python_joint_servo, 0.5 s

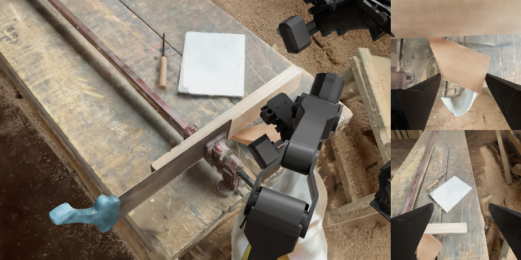R joints -1 68 74 -44 2 -1, 348 -238 284, 78 -3 -63, -1 -100 3, 86. L joints -63 110 80 -38 -22 -56, 253 -130 70, 49 -13 -86, -8 -99 11, 67. Camera -96 381 910, 47 -37 -81, -63 -78 -1
right.servo_j([-0.011, 1.194, 1.288, -0.770, 0.026, -0.022])
right.gripper.move(0.086)
left.servo_j([-1.106, 1.919, 1.393, -0.668, -0.389, -0.980])
left.gripper.move(0.067)

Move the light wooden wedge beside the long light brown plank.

left.servo_j([-1.077, 1.975, 1.387, -0.592, -0.387, -0.955])
left.gripper.move(0.027)
